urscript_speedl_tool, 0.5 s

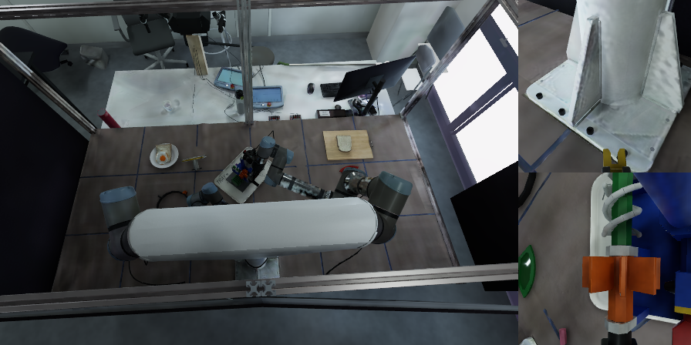R -46 1479 634, -31 89 -35, 54 46 70, 19. L -142 1554 357, 45 71 -54, -76 -2 -65, 12. Camera 1651, 0 91 42, 100 0 0

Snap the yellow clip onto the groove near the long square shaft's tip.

speedl(in_tool([0.000, 0.000, 0.000, 0.00, 0.00, 0.00]), a=5) # right
rq_move(255) # right
speedl(in_tool([-0.011, -0.031, -0.061, 0.12, 0.01, -0.47]), a=5) # left
rq_move(255) # left
